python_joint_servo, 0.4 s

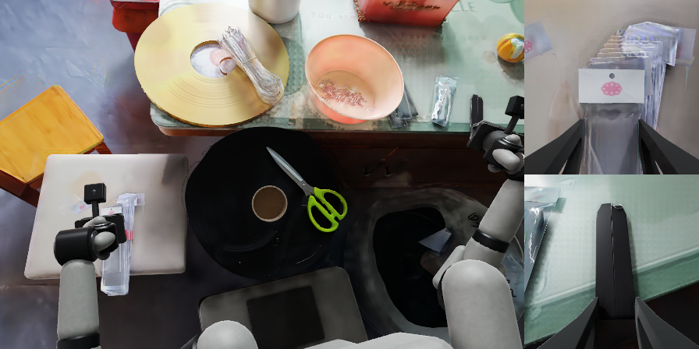R joints 4 28 49 -121 34 78 1, 426 -551 17, 66 -39 -64, -50 -86 0, 29. L joints 12 57 17 -116 55 71 0, 405 408 -151, 38 -1 -93, -5 -100 -1, 42. Camera 150 173 719, 34 -18 -92, -22 -97 11
right.servo_j([0.067, 0.483, 0.858, -2.103, 0.591, 1.354, 0.021])
right.gripper.move(0.029)
left.servo_j([0.214, 0.997, 0.303, -2.025, 0.959, 1.234, -0.005])
left.gripper.move(0.042)

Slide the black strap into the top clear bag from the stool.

right.servo_j([0.051, 0.498, 0.877, -2.131, 0.601, 1.383, 0.012])
right.gripper.move(0.016)
left.servo_j([0.228, 0.998, 0.373, -2.070, 1.005, 1.289, -0.002])
left.gripper.move(0.030)
